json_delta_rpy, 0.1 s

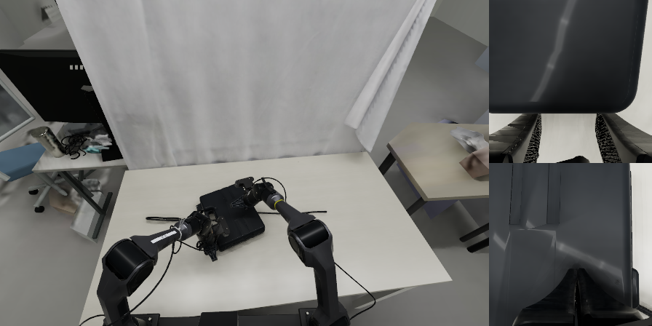R 446 -58 77, 29 31 -91, 40 -90 -18, 0. L 275 77 36, 1 -7 -100, -93 -37 2, 43. Camera -62 -34 939, 65 -3 -76, -3 -100 1

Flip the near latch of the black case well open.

{"right": {"position": {"x": 0.0, "y": 0.0, "z": 0.7}}, "left": {"position": {"x": -0.1, "y": -0.4, "z": -0.9}, "rotation": {"roll": -3.5, "pitch": -1.4, "yaw": 0.0}}}
